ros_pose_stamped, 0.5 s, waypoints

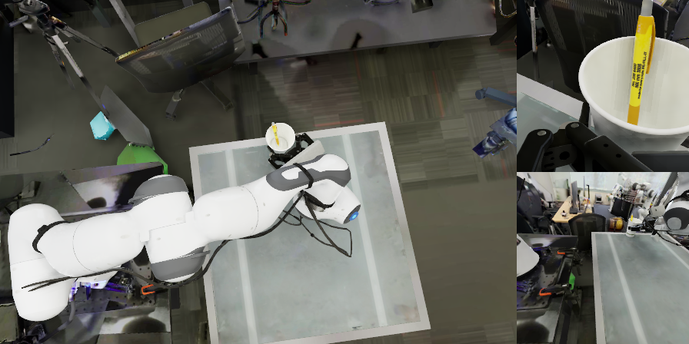R 594 290 65, -45 78 -42, 87 50 0, 81. Camera 496 -25 1256, 2 18 -98, 99 -12 0
pose: {position: {x: 0.5942, y: 0.2901, z: 0.0648}, orientation: {x: -0.422, y: -0.731, z: -0.269, w: 0.464}}
gripper: {position: 0.0806}

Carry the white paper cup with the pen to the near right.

pose: {position: {x: 0.5927, y: 0.2905, z: 0.1340}, orientation: {x: -0.422, y: -0.731, z: -0.266, w: 0.466}}
gripper: {position: 0.0807}
